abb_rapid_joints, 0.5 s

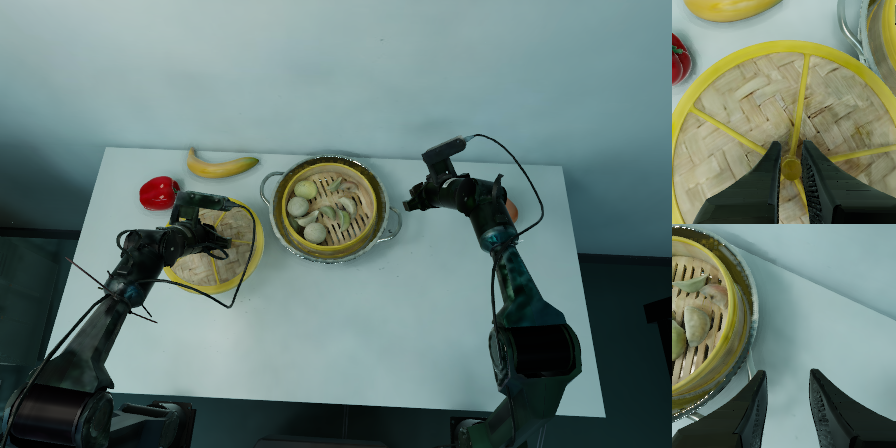R joints 5 110 -87 19 42 -33, 477 -189 162, 46 27 -84, 49 -87 -1, 30. L joints -5 87 -56 -7 36 6, 360 250 151, 45 -6 -89, -13 -99 0, 13. Camera 52 -27 982, 38 2 -92, 5 -100 0
T_ROB_R: MoveAbsJ [5.3,110.1,-86.8,18.6,42.3,-32.8], vmax, fine, tool0;
T_ROB_R: g_MoveTo 29.8;
T_ROB_L: MoveAbsJ [-5.0,87.0,-56.4,-7.1,35.8,6.1], vmax, fine, tool0;
T_ROB_L: g_MoveTo 13.2;

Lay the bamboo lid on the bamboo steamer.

T_ROB_R: g_MoveTo 29.9;
T_ROB_L: MoveAbsJ [-6.9,90.2,-61.8,-7.4,37.1,6.6], vmax, fine, tool0;
T_ROB_L: g_MoveTo 0.0;
